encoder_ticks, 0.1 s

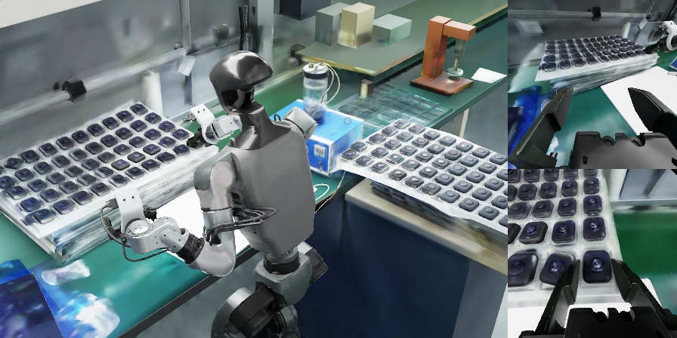R joints -48 -11 -3 -11 49 75 -41, 389 -115 125, 80 0 -60, -1 -100 -1, 46. L joints 12 18 79 -41 -23 51 -83, 152 284 190, 90 -34 -26, -34 -94 5, 82. Camera -911 885 1084, 61 -58 -54, -69 -72 0
1498,1920,2012,1923,2605,2900,1577,46,2179,2251,2947,1577,1791,2628,1100,82

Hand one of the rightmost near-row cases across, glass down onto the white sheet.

1496,1922,2007,1927,2606,2907,1569,28,2179,2251,2947,1577,1791,2628,1100,82
